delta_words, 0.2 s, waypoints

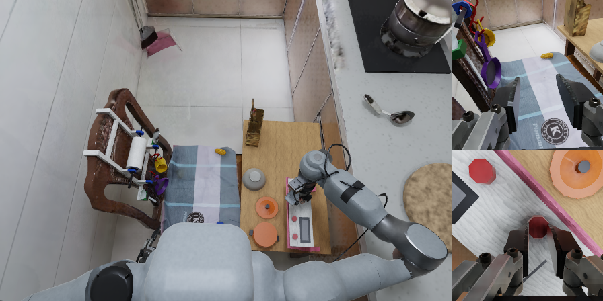R 291 1167 292, -1 99 -12, -65 8 75, 20. L -221 1092 165, 24 37 90, 97 0 -26, 34. Camera 1420, 1 91 41, 100 -1 0

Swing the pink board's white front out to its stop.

R left 1 up 66 away 8 tipnear 1 ccw 2 close 20 L right 0 tipaway 0 open 1
